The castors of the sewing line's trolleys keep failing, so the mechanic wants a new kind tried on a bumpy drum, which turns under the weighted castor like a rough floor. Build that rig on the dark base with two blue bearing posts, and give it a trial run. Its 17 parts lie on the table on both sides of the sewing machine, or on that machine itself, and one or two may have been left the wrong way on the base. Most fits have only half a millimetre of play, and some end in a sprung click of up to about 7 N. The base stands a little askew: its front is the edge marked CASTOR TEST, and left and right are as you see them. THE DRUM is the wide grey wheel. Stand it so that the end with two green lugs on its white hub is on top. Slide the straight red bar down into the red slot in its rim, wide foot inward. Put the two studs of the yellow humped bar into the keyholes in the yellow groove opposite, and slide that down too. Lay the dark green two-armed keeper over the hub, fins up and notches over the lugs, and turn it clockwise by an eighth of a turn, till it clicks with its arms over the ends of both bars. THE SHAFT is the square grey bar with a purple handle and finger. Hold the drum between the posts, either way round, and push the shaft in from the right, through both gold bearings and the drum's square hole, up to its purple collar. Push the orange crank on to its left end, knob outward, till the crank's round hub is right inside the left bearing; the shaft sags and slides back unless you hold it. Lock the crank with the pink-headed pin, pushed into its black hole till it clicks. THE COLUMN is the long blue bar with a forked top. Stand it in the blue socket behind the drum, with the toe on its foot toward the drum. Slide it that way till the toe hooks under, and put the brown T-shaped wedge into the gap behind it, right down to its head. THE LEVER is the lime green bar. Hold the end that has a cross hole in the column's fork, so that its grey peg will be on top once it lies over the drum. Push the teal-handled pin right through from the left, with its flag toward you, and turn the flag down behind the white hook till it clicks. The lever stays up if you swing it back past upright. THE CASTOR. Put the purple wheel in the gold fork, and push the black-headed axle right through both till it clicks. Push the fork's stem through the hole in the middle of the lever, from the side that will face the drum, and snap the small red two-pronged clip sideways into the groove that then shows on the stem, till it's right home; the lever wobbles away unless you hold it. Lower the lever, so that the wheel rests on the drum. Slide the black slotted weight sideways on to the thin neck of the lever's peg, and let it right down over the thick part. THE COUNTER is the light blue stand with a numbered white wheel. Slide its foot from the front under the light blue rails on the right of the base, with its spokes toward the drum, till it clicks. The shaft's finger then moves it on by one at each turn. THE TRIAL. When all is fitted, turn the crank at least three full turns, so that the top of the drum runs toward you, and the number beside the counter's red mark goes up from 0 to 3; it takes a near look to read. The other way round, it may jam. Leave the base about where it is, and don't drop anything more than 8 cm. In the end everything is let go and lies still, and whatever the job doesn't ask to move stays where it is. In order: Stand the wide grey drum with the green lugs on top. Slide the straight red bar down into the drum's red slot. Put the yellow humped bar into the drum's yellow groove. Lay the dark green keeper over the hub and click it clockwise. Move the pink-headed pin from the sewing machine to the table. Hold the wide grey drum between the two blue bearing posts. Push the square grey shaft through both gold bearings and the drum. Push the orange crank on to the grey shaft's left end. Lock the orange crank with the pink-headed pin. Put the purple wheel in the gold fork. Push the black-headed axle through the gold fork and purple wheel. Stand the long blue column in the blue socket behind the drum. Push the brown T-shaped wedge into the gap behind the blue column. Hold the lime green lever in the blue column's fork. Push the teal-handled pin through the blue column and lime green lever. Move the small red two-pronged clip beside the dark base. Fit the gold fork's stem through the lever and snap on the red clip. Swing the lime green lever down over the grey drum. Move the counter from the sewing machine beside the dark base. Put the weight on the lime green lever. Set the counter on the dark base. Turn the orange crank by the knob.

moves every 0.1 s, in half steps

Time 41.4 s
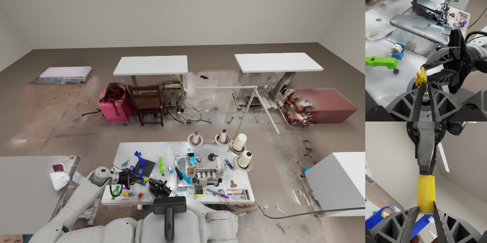C548 R437759351420469552554426540021e559755285 L431753348576563517538479410013e365690262

L500500500
hold
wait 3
L501500502
L504502502
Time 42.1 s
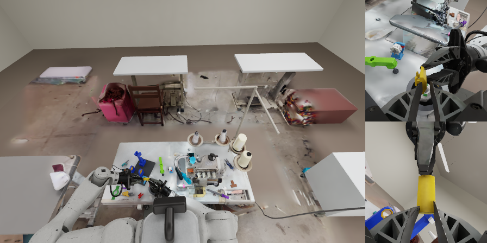C548 R437759351420469552554426540021e558755285 L431753348576563517538479410015e365690262

L504502502500500500485
L504502500499500498485
L502502499499500498493
L502500499500500500493
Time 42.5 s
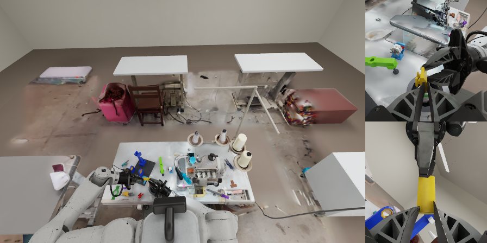C548 R437759351420469552554426540021e559755285 L431753349576563518538479410008e365690263

L502500499500500500493
hold
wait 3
R500500500500500500514
R500500500500500500514
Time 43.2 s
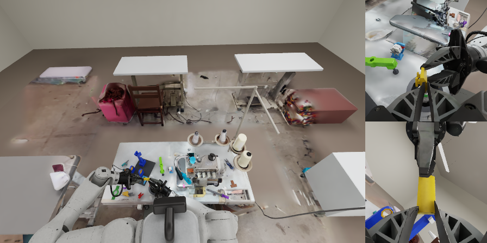C548 R438759351420469552554426540028e559755285 L432753348576563518538479410008e365690263

R500500500500500500511
hold
hold
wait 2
R508504495
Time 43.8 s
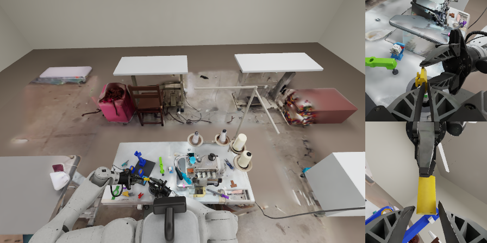C548 R438759351420469552555426540034e559755284 L432753348576563517538479410008e365690263

R516506488
R535518473496498500500
R548526460493496500500
R555546442470486497500 L507510496500496504493
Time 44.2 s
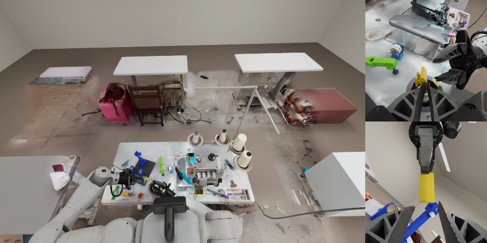C548 R445763345419472552553428545034e566752281 L432753349575563518539479410008e365690262

R556556427450476499500 L515518493503492508493
R560562415441472499500 L535540480505484516493
R562564414438470499500e576448467 L548558475508478521493
R565570424431472496500e570444475 L574570456500472526493
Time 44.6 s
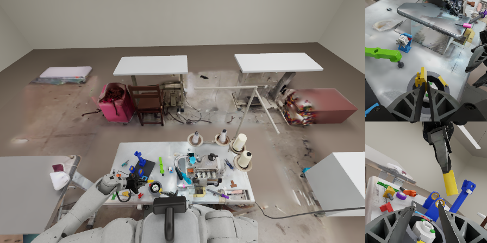C548 R457776329409494541540457581034e581743276 L438763347562572532555489417008e366690259

R572570441429476492500 L587578450490466532493
R569566459431480491500 L608570439472470531493
R564564470434482489500 L616570437456470532493e513490721
R552554482446486489500 L605568446444460539493e553498773
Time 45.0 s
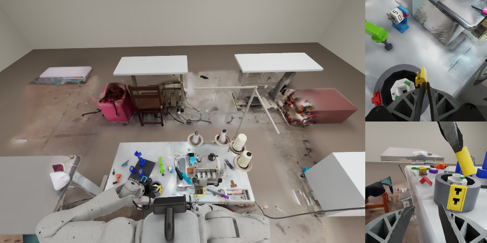C548 R469789321405514527527496596034e591733277 L451773341543584534573489432008e365689273

R545544489457490492500 L595570448436450545493e600512791
R531532493472494494496e508490497 L567562463435438548493e623518760
R521524496482496495500e503496493 L540554473436432552493e636522721
R510510501491500496500 L522542482445438548493e623522666
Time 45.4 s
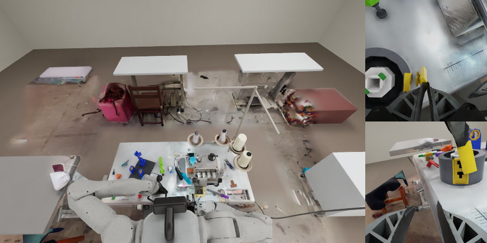C548 R475795319404524517521518596031e593730278 L460783339514598514594491468008e378690309

R506506501 L512530490456450539493e601518616
L506520501477476519493e554512556
L493518511496496505493
L490512506
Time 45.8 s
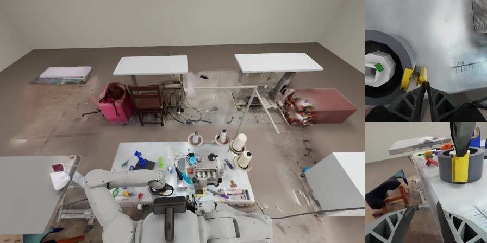C548 R476795319405525517522518596031e593730277 L460787339500600500599500484008e389692322

L496504500
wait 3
L496500505500498500493
L493498507
L493500507
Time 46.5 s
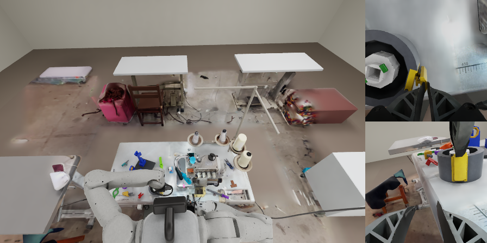C548 R476796319405525517522518596031e593730277 L459788340500600500599500485008e388692321

L498500504
hold
L499500503
L499500506
L499500506500502500493
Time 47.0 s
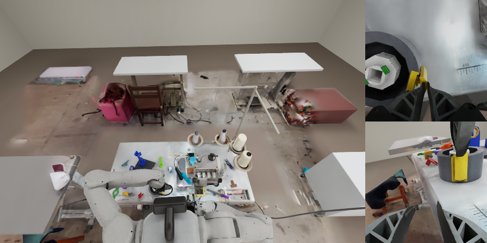C548 R476796319405525517522518596031e593730277 L459788340500600500599500485008e388692321

L500500504500506500493
L500500504500508500493
L499498503500508500493
L499498503500506500493
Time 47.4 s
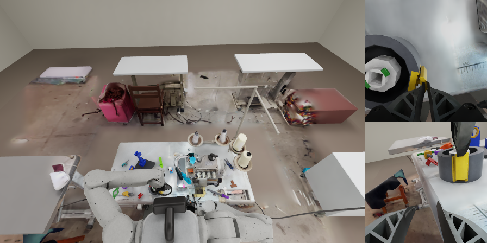C548 R476796319405525517522518596031e593730277 L458788340500600500598500480008e388692321

L501500502502508499493
L499500503502512499493
L497500499500512500493
L498498501501512502493
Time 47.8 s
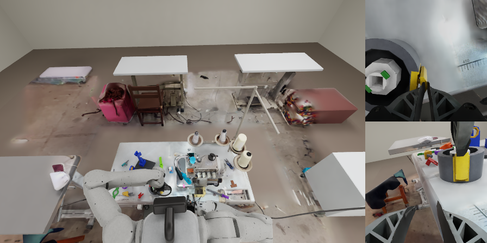C548 R476796319405525517522518596031e593730277 L458788341500600500596500473008e388692321

L500498500501512502493
L502498499500512500493
L499500498500512500493
L497500499500512500493
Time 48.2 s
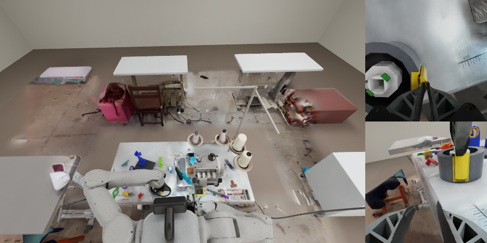C548 R476796319405525517522518596031e593730277 L458788341499600500593500464008e388691321

L497500499500512500493
L498498501500510500493
L499498498500510500493
L497500499502510499493
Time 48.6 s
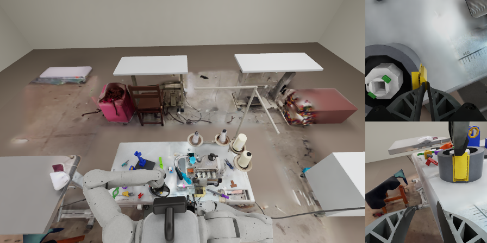C548 R476796319405525517522518596031e593730277 L458788340499600500591500458008e388691321

L496500500
L496500500
L496500500
L497500502
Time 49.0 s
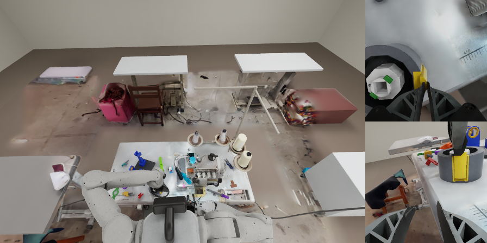C548 R476796319405525517522518596031e593730277 L457788340500600500590500456008e387691320

hold
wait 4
L498502501
hold
L500504500
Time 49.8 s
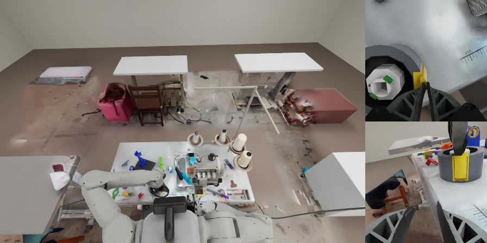C548 R476796319405525517522518596031e593730277 L457788341500600501590500455008e387691320

hold
hold
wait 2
L501502497500500500514
L499500498500500500514
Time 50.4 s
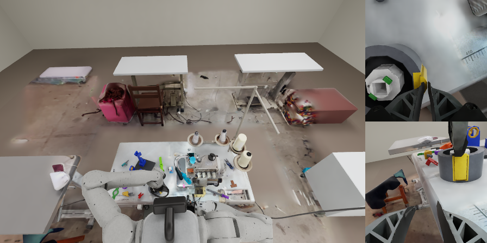C548 R476796319405525517522518596031e593730277 L456789341500600501590501456014e387691320

L500500500500500500511
hold
hold
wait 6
L502486499500500500505
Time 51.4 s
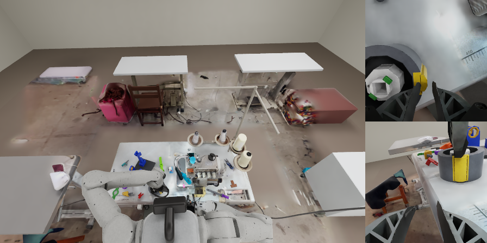C548 R476796319405525517522518596031e593730277 L456788341500600501590500456021e386691320

L502474499500500500505
L487452513500498500507
L470438524500496500505
L435442555502492499507
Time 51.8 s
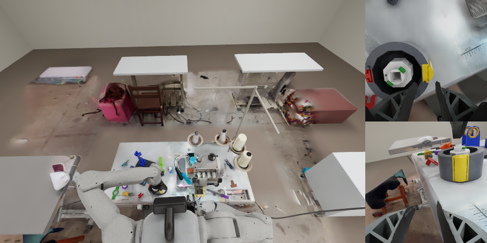C548 R476796319405525517522518596031e593730277 L452779343500600499590500456029e383686316

L406456573502490499505
L380468573504484500507
L372474559504482500505
L393484536502484499505
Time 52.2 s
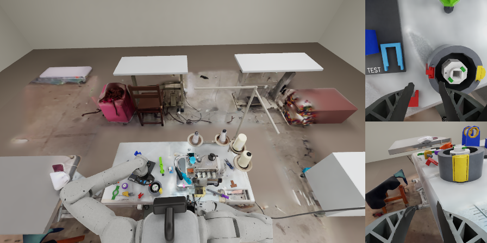C548 R476796319405525517522518596031e593730277 L430774355500600500593500463037e375683304

L417490521500488500500
L429494511500492500500
L426492513503490501500
L423490513504490502500
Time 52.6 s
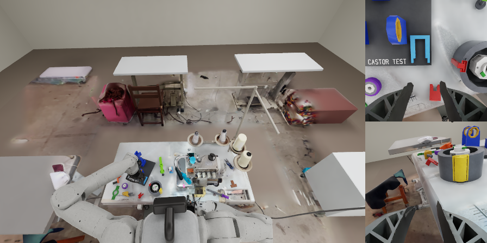C548 R476796319405525517522518596031e593730277 L416773356501600499595499469039e372678298

L424494507503492501500e500450477
L425496505501492502506e501456478
L423494508502490503506
L427502501503492501506
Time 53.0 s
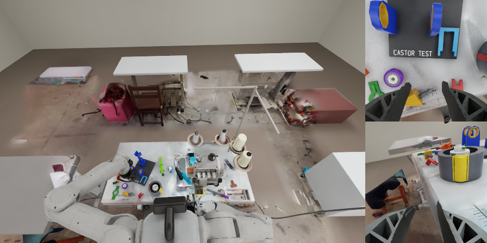C548 R476796319405525517522518596031e593730277 L403773357500600500596500473044e372671294

L431512491502492499500
L432516489500492500500e492496476
L432516489500492500500e494498480
L415536470500490500507
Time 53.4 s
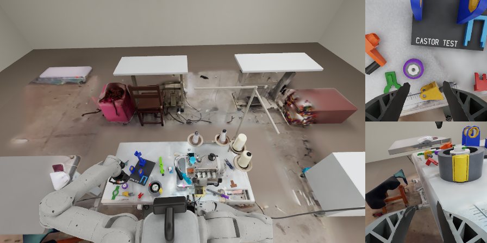C548 R476796319405525517522518596031e593730277 L387777354500600500598500478048e370672288

L403560455500488500507
L416568444499486498508
L430562449501488497505
L455542467502492499507e496508482
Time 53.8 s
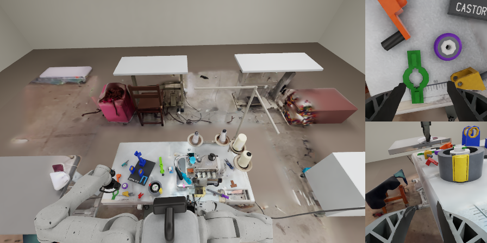C548 R476796319405525517522518596031e593730277 L372790344501600500599499485058e366680279

L472528478500494500505e502488503
L486506492
L493502497
hold
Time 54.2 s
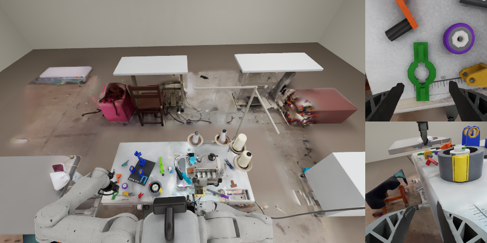C548 R476796319405525517522518596031e593730277 L369792342500600500599500487061e366678279

hold
hold
L498514501
L497528502
L496542498
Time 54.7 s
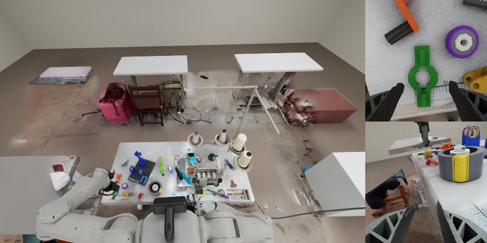C548 R476796319405525517522518596031e593730277 L369795343500600501599500487061e367678282

L496550493e513490555
L496546490e515492550
L495536489
L500520493497502499472
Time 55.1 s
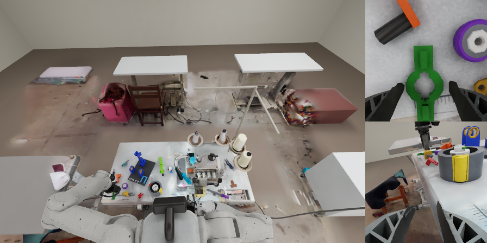C548 R476796319405525517522518596031e593730277 L368803343500600500599500487056e369677290

L502508496499502498472
L500502500500500500482
L501502502500500500488
L500502500500500500488
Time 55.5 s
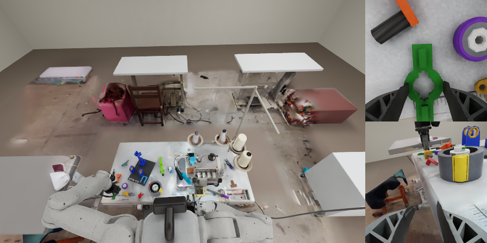C548 R476796319405525517522518596031e593730277 L368803343501600500599499486046e369677291

L500502500500500500488
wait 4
L501490497
L501478497
L512454504502504499490
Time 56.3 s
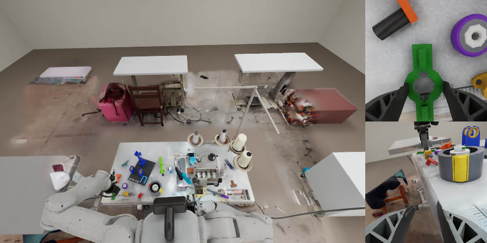C548 R476796319405525517522518596031e593730277 L369800341501600499599499485046e369676288

L524440508503510501490
L561432514504522500490e507454489
L591430516504534500490e519436512
L604424515503544501490
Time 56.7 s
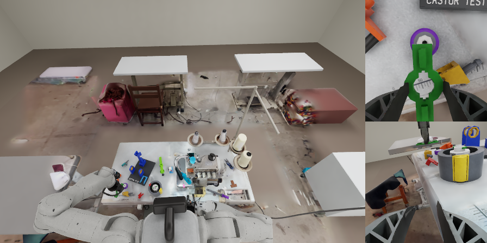C548 R476796319405525517522518596031e593730277 L382788342501600500595499468046e370667287

L607426513501546502490
L615436510500548500490e540432541
L621446512502550499490e551430555
L625464507501552502490
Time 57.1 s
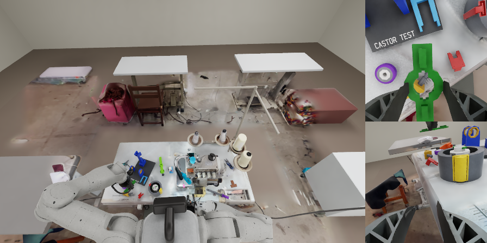C548 R476796319405525517522518596031e593730277 L402777345501600500581499442046e377656292

L630480504499554503490
L633502502498554501490
L631516503498554501490
L619524498498550501490e578500590
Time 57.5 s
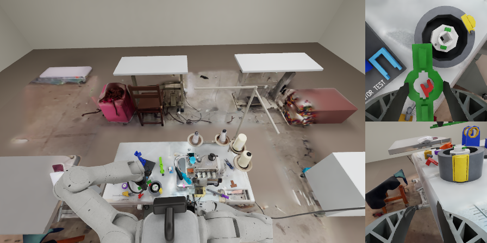C548 R476796319405525517522518596031e593730277 L432776347501600501551500414046e390652309

L608524499498546501490
L573530499498532501490
L545536500498518501490
L518536498498508501490
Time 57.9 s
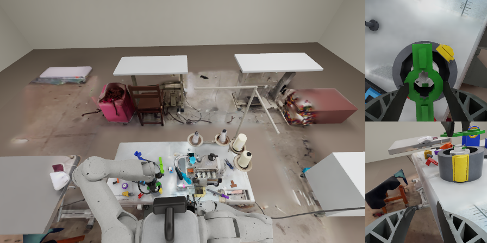C548 R476796319405525517522518596031e593730277 L445782347500600500534500406046e400654321

L508532497
L502518499
L500506500
hold
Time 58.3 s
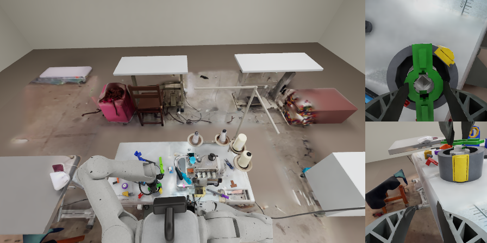C548 R476796319405525517522518596031e593730277 L445785346500600499533499406046e401657323

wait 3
L501504502
L499506503
L500508500
L500510500
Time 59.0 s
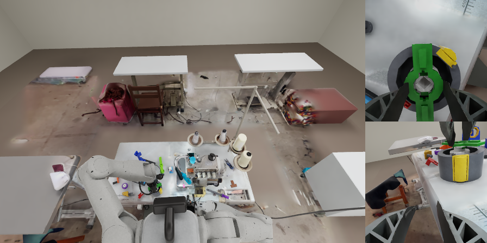C548 R476796319405525517522518596031e593730277 L445786347500600499533499405046e401657323

L500510500
L500510500
L500510500
L500512500
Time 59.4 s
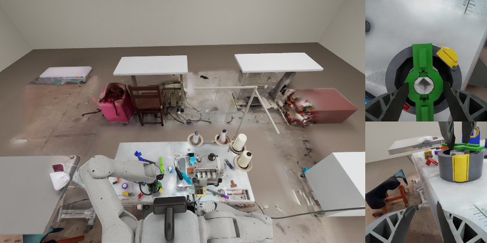C548 R476796319405525517522518596031e593730277 L445787347500600499533499406046e402659324

L500512500
L500512500
L497508499
L497504499
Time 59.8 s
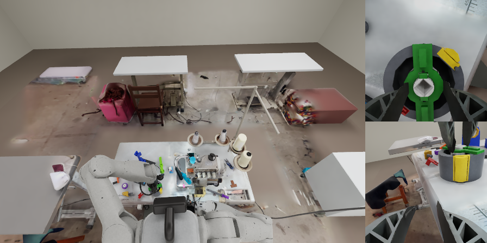C548 R476796319405525517522518596031e594730277 L445789347501600499533499405046e402660325

hold
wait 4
R503486501500500500494
R507472500500500500494
R516438499501500502491
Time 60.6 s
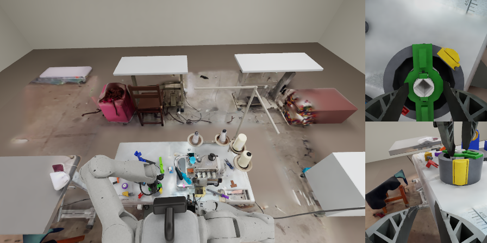C548 R477791319405525517522518596024e596726277 L445789347501600499533499405046e402660325

R521414496501500502494
R503396512500506488492
R479390527500514474494
R430430551504520462492
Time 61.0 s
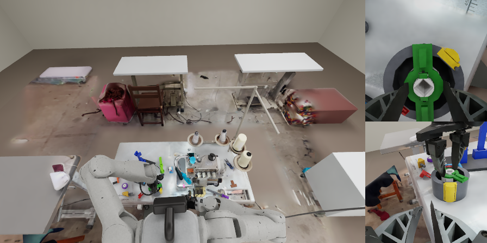C548 R477776323411540524532515593014e599718278 L445789347501600499533499405046e402660325

R397486565505526452494e415642518
R389512560505522464494e382668519
R399524554503516475500e371642524
R432524531501508490492
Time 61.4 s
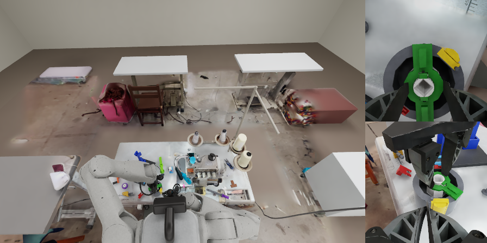C548 R460779333427558535546504589006e583741282 L445789347501600499533499405046e402660325

R465526512501502497494
R488518503
R494506501
hold
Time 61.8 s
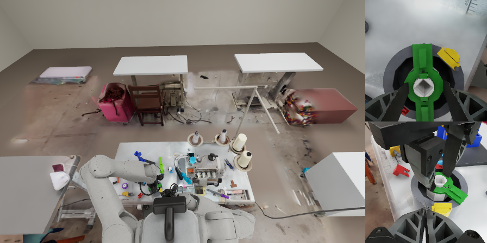C548 R456782335428559536547503588000e578745283 L445789347501600499533499405046e402660325

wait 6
R492508503
R484518508
R478526509
R476530510
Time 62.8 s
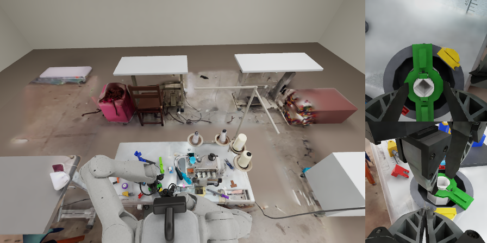C548 R452786336428559536547503588000e575747284 L445789347501600499533499405046e402660325

R485524507
R495518503
R500512500
R499510498
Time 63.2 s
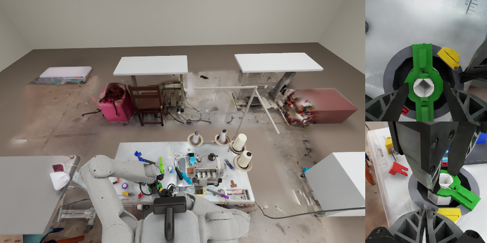C548 R450789337428559536547503588000e573748285 L445789347501600499533499405046e402660325

R500506500
R502506499
R502506499
R502506499
R503506498
R504506500
R503506501
R502504499
R502504499
R503504501
R503504501
R503504501
R503504501
R503504501 L500502500503506501490
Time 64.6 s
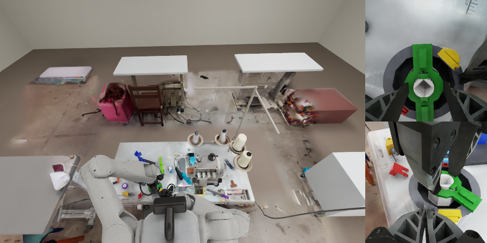C548 R450789337427558536547503588000e573748285 L445789347500600500532500405046e402659325

R502504499 L500502500503512501490
R502504499 L499502498500526500490
R503504501 L499502498498536501490
R503504501 L498502497498540501490
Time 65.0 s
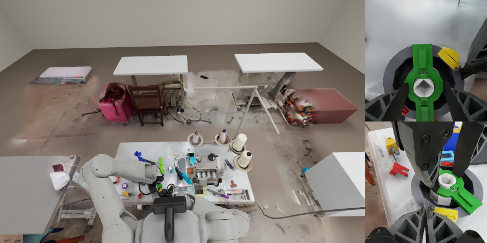C548 R450789337427558536547503588000e573748285 L445789348501600501512501401046e404658326

R503502501 L499502494498544501490e511494503
L497502492498544501490e508494502
L497502492498542501490
L497502492498544501490
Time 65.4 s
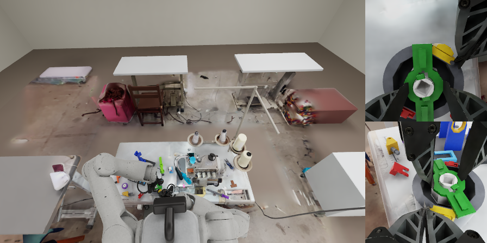C548 R450789337427558536546503589000e573748285 L446789348501600501480501402046e408656326

L497502492498546501490
R504502502 L496502493497544502490
R504502502 L495502492498544504490
R505502504 L495502492498542504490e506498501
